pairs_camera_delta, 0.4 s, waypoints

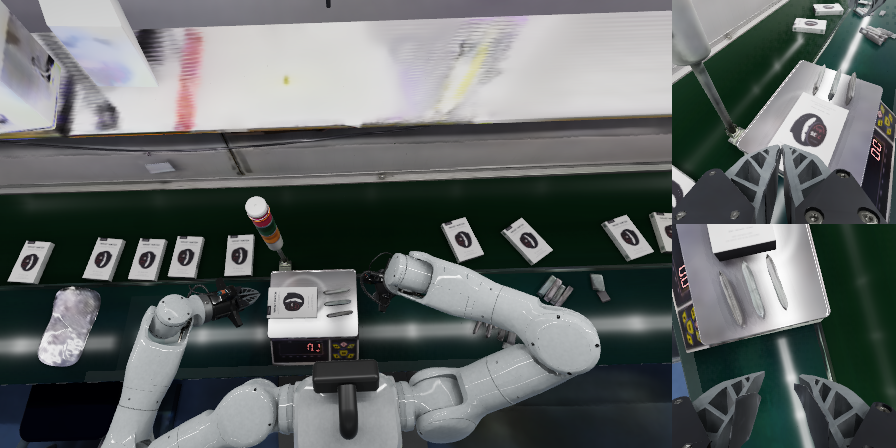R 126 198 1045, -22 31 92, 24 -90 36, 31. L -239 211 1037, 65 -6 76, 50 79 -36, 0. Camera 1267, -2 -41 -91

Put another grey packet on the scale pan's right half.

R: position x=+17 y=+10 z=-1 rotation rx=-0.5 ry=-3.5 rz=+6.1 grip=+1 | L: position x=+0 y=+0 z=+0 rotation rx=+0.0 ry=+0.0 rz=-0.1
